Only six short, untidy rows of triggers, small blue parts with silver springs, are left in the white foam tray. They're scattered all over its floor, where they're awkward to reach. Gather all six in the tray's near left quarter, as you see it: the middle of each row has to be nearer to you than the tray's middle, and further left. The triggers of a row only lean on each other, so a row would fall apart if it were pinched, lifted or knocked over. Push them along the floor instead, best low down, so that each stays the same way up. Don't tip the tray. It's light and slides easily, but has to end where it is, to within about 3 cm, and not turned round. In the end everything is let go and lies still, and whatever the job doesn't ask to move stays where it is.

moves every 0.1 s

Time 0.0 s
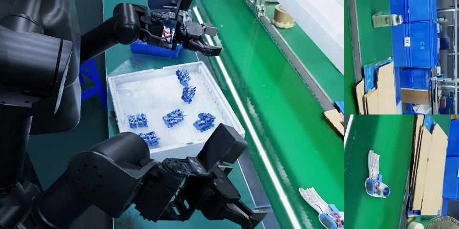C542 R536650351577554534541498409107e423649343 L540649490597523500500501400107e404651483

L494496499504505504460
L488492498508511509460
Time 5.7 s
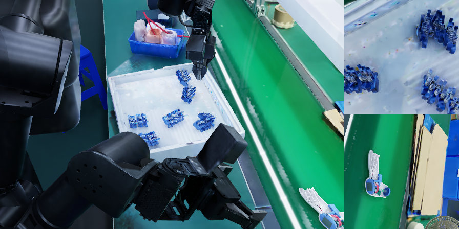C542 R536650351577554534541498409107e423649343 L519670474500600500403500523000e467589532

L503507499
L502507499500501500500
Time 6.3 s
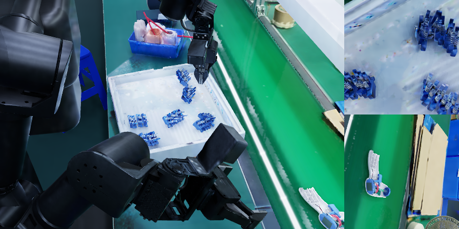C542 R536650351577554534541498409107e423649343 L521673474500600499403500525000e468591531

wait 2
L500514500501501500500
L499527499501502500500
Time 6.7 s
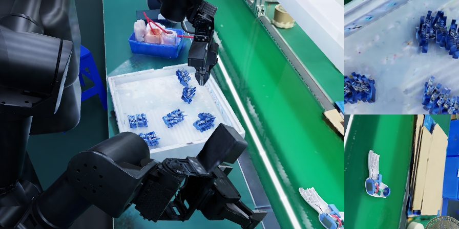C542 R536650351577554534541498409107e423649343 L521676473501600500403501526000e469592530

L497533499
L498533500
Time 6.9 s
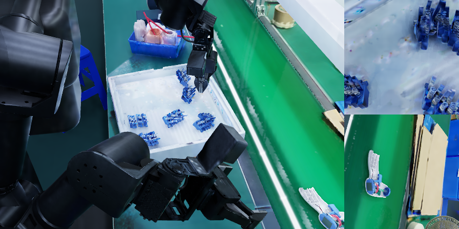C542 R536650351577554534541498409107e423649343 L521681473501600500404501526000e469594529

L497528501
L495524501
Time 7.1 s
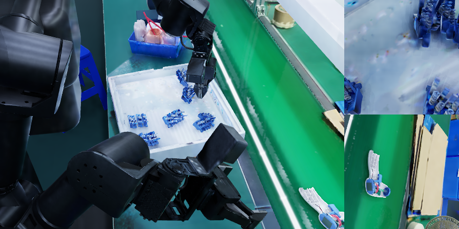C542 R536650351577554534541498409107e423649343 L521688473500600500404500526000e470597528

L491513502
L485504504
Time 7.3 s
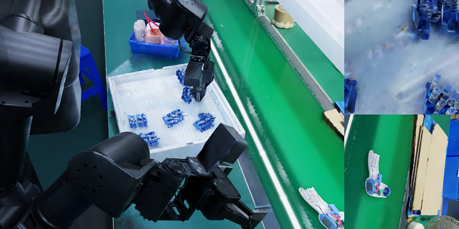C542 R536650351577554534541498409107e423649343 L519690474500600500404500527000e469598528

L478500507
L472500509
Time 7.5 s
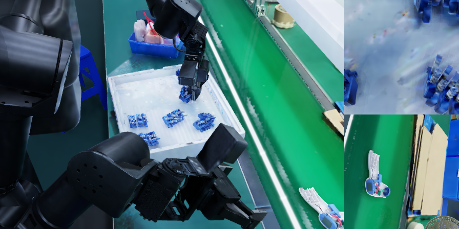C542 R536650351577554534541498409107e423649343 L516690475501600500404500527000e467598530

L468501509
L467500509
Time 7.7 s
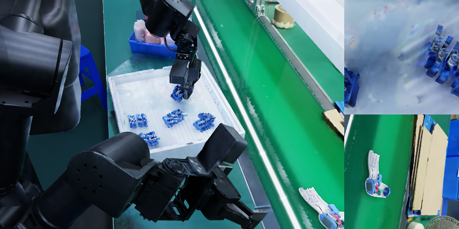C542 R536650351577554534541498409107e423649343 L508690477501600500404500527000e462598534

L467500509
L467501509
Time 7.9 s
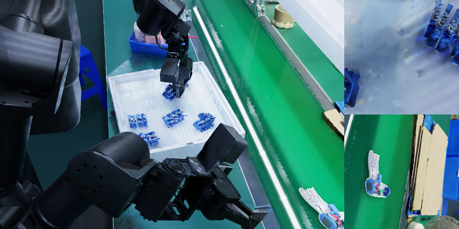C542 R536650351577554534541498409107e423649343 L502690479501600500404501527000e458597536

L467501509500501501500e474501513
L466500509e473500513
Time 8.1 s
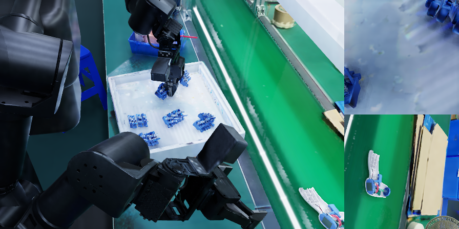C542 R536650351577554534541498409107e423649343 L497690480501600501404501528000e455597538

L465501509
L466500509
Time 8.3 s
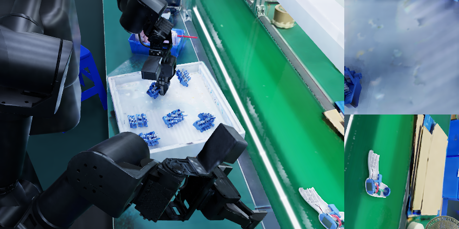C542 R536650351577554534541498409107e423649343 L489690482500600500404500528000e448597541

L466500509500501501500
L466501509
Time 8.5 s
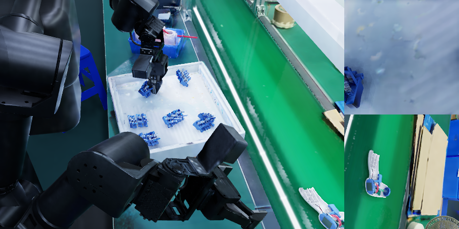C542 R536650351577554534541498409107e423649343 L483690484500600501404500529000e443596543

L468501508499501501500
L471500507
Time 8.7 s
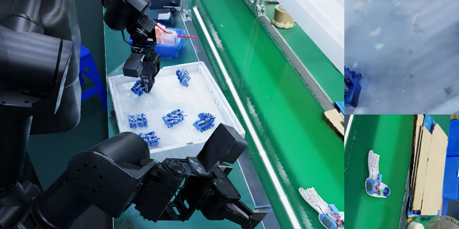C542 R536650351577554534541498409107e423649343 L478690485500600500404500530000e439595544

L478500506500501500500
L483500504
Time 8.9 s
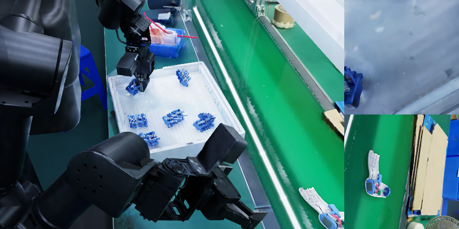C542 R536650351577554534541498409107e423649343 L473690487501600500405501530000e435594546

L493497501
L503493499
